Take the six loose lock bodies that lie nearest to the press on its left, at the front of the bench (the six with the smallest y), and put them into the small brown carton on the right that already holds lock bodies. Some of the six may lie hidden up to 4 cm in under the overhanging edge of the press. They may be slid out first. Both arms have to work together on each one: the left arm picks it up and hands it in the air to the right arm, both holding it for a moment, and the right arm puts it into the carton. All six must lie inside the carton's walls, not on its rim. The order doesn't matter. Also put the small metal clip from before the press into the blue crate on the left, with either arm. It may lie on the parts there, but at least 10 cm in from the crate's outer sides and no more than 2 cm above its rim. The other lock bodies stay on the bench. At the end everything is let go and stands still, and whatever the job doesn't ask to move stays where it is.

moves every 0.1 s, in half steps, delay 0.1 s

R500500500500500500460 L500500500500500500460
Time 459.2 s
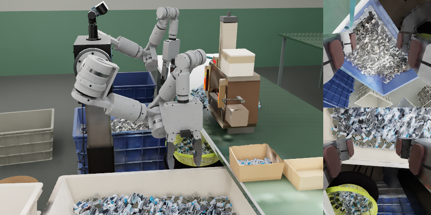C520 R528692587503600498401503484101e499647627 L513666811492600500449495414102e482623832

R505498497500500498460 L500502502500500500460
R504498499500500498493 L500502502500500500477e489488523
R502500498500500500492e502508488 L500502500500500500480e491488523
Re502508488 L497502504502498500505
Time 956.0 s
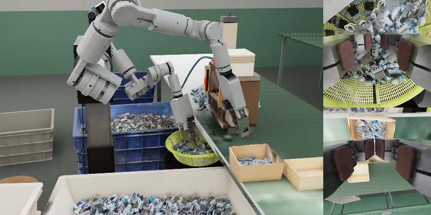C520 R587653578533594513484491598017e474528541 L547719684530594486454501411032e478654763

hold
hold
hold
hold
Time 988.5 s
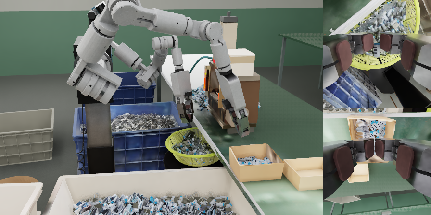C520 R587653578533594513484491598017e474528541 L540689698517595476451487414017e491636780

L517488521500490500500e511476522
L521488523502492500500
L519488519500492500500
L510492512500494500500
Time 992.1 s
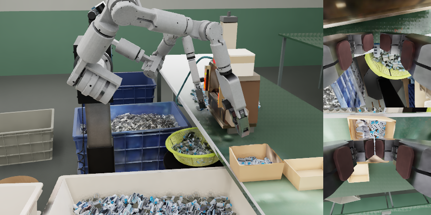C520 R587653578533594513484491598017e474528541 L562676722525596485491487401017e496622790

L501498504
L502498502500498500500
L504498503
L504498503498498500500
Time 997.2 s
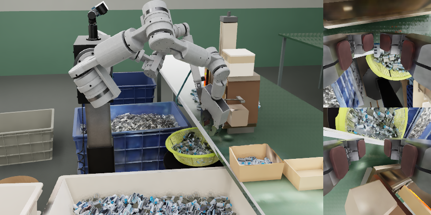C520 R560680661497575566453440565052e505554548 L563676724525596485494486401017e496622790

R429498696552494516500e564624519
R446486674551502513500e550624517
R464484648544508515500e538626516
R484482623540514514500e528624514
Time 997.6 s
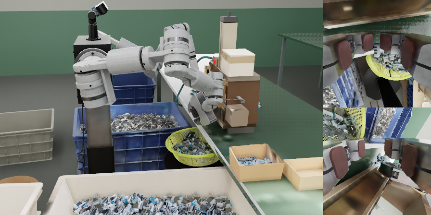C520 R547678702489544589458417536053e518579552 L563676724525596485494486401017e496622790

R502486599534518515500e516616512
R513494575528518514500e508604511
R519500553523518511500e501588510
R519508537515516510500e497572506
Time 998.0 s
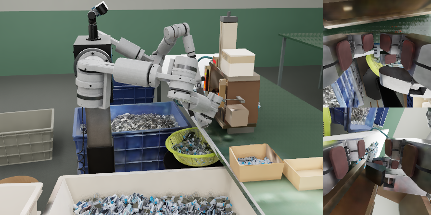C520 R548675722498520598469407519052e521602554 L563676724525596485494486401017e496622790

R515508524509512507500e495552503
R508506513505506505500e496532501
R504504503e498512502
hold
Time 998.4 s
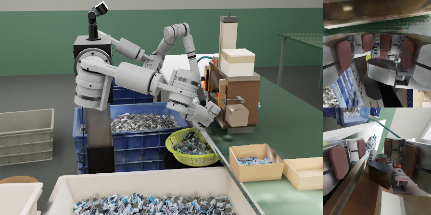C520 R551676726505514599474404515051e520612555 L563676724525596485494486401017e496622790

hold
hold
hold
hold
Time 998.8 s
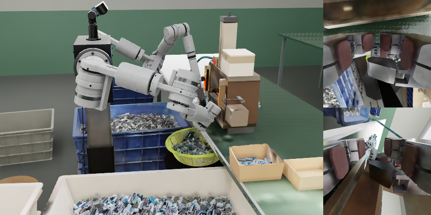C520 R552676726505514599474404515052e520612555 L563676724525596485494486401017e496622790

hold
hold
hold
hold
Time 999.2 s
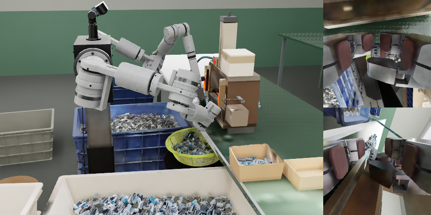C520 R552676726505514599474404515053e520612555 L563676724525596485494486401017e496622790

hold
hold
hold
hold
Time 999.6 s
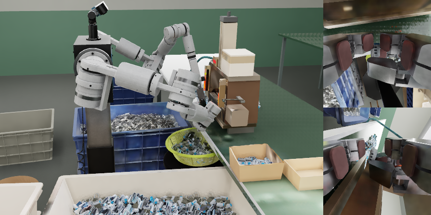C520 R552676726505514599474404515051e520612555 L563676724525596485494486401017e496622790

hold
hold
hold
hold
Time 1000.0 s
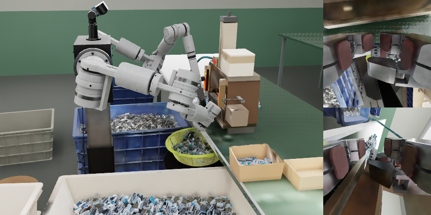C520 R552676726505514599474404515052e520612555 L563676724525596485494486401017e496622790

hold
hold
hold
hold
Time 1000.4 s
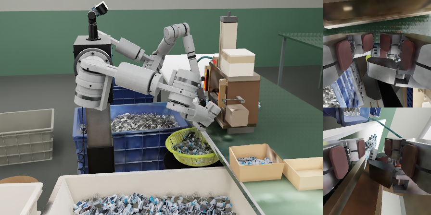C520 R552676726505514599474404515053e520612555 L563676724525596485494486401017e496622790

hold
R502498500
R504498501
R504498501
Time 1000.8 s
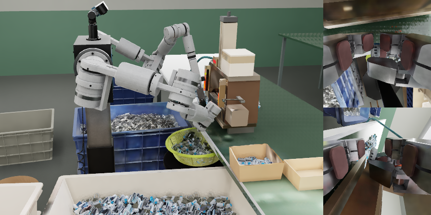C520 R552676726505514599474404515052e520612555 L563676724525596485494486401017e496622790

R504498499
R506498499
R506498501
R504498501
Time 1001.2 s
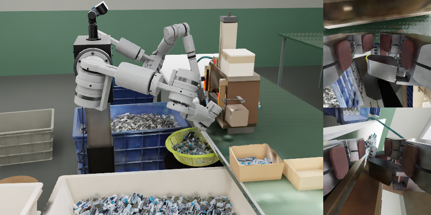C520 R553676726505514599475404515051e521612555 L563676724525596485494486401017e496622790

R504498499
R504498499
R502500500500502500489
R500500500500500500491
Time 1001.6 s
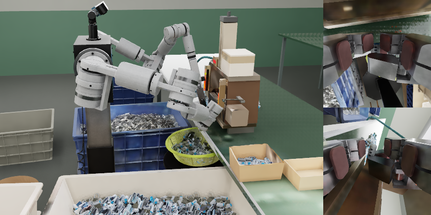C520 R554675726505514599474404515044e521611556 L563676724525596485494486401017e496621790

R502500498500500500493
R502500500500500500491
R500498502500500500492
R500500502500500500495
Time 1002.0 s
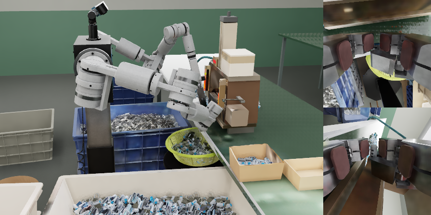C520 R554676726506515599475404516024e521611556 L563675724526596485494486401017e496621790

R500500500500500500496
R502502500500500500494
hold
hold
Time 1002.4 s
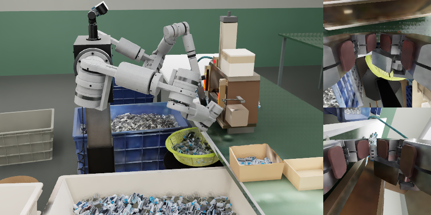C520 R555676726506514599475404515017e521611556 L563674723526595485494486401016e496621790

hold
hold
hold
hold
L500500500500498500522
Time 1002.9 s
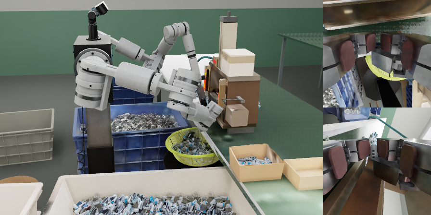C520 R555676726506514599475404515017e521611556 L563674723526595485494486401017e496621790

L500500500500498500522
L500500500500500500505
L502498500
L502490502
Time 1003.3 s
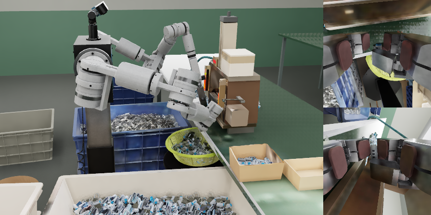C520 R554676726506514599475404515017e521611556 L563674724526596485494486401037e496621790

L500482502
L500476502500500500506
L497474504
L495472503
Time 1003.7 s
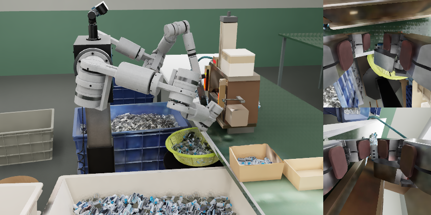C520 R554676726505514599475404515017e521611556 L563672725525596486495487401039e497619790

L495472503
L495472503
L495472503500500500506
L498480502
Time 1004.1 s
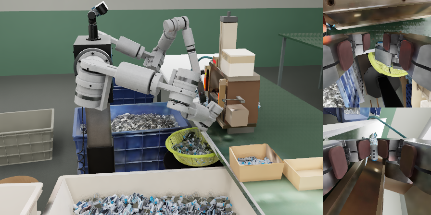C520 R554676726505514599475404515017e521611556 L562666726525596486495487401040e497616790

L500492500
Le499506494
L500498500500500500507
hold
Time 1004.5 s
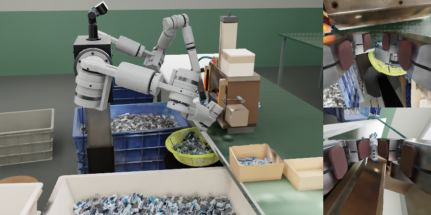C520 R554676726505514599475404515017e521611556 L562664726525596486495487401039e498614789

hold
hold
L500500500500500500508
hold
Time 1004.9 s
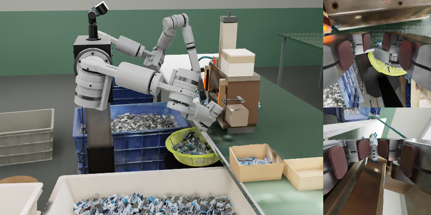C520 R554676726505514599475404515017e521611556 L562664726525596486495487401040e498614789

hold
hold
L500500500500500500507
hold
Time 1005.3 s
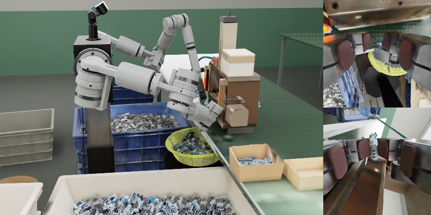C520 R554676726505514599475404515017e521611556 L562664726525596486495487401039e498614789

hold
L500500500500500500507
hold
hold
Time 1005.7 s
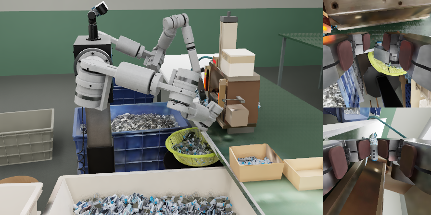C520 R554676726505514599475404515017e521611556 L562664726525596486495487401039e498614789

hold
L500500500500500500506
hold
hold
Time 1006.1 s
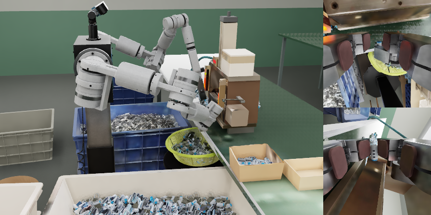C520 R554676726505514599475404515017e521611556 L562664726525596486495487401038e498614789

hold
L500502500500500500507
hold
hold
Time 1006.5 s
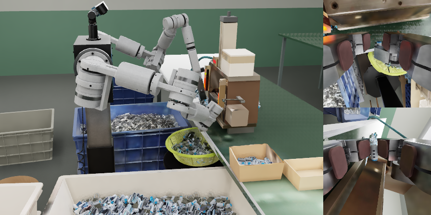C520 R554676726505514599475404515017e521611556 L562664726525596486495487401037e498614789

hold
L500500500500500500508
hold
hold
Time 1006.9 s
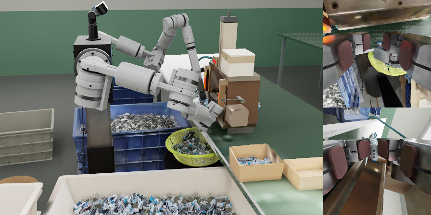C520 R554676726505514599475404515017e521611556 L562664726525596486495487401037e498614789

hold
L500500500500500500507
hold
hold
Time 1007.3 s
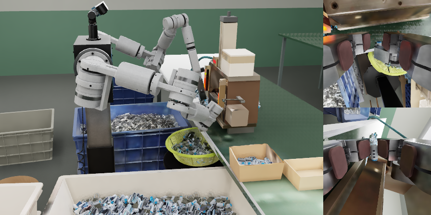C520 R554676726505514599475404515017e521611556 L562664726525596486495487401037e498614789

hold
L500500500500500500507
hold
hold
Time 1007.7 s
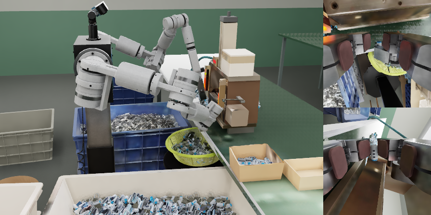C520 R554676726505514599475404515017e521611556 L562664726525596486495487401034e498614789

L500500500500500500506
hold
hold
hold
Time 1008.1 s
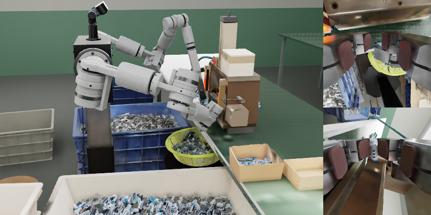C520 R554676726505514599475404515017e521611556 L562664726525596486495487401033e498614789

L500500500500500500507
hold
hold
hold
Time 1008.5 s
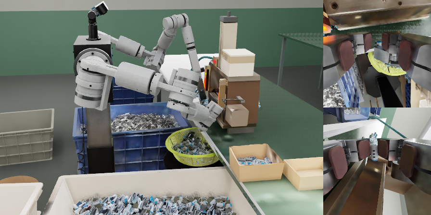C520 R554676726505514599475404515017e521611556 L562664726525596486495487401033e498614789

L500500500500500500509
hold
hold
L500500500500500500505
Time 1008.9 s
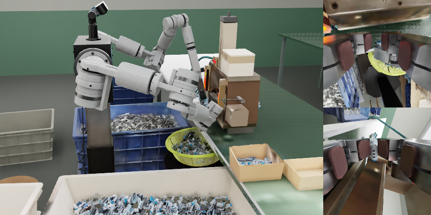C520 R554676726505514599475404515017e521611556 L562664726525596486495487401034e498614789

L500500500500500500505
hold
hold
L500500500500500500507
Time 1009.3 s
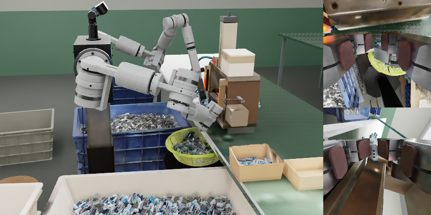C520 R554676726505514599475404515017e521611556 L562664726525596486495487401035e498614789

hold
hold
hold
L500500502500500500508
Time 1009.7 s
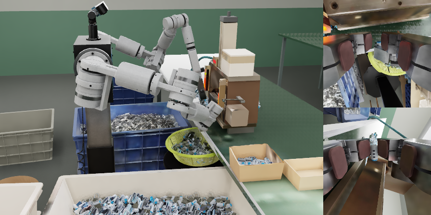C520 R554676726505514599475404515017e521611556 L562664726525596486495487401036e498614789

hold
hold
hold
L500498500500500500508
